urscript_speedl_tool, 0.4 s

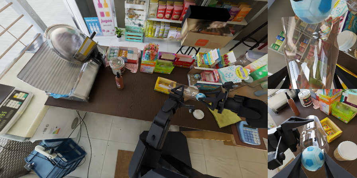R 369 463 174, -61 60 51, 73 20 65, 41. L 303 517 236, 66 -2 75, 39 87 -31, 71. Camera 755, 2 90 43, 100 -2 0

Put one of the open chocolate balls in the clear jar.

speedl(in_tool([0.004, 0.000, 0.026, 0.00, 0.00, 0.01]), a=5) # right
rq_move(164) # right
speedl(in_tool([0.000, 0.000, 0.000, 0.00, 0.00, 0.00]), a=5) # left
rq_move(178) # left
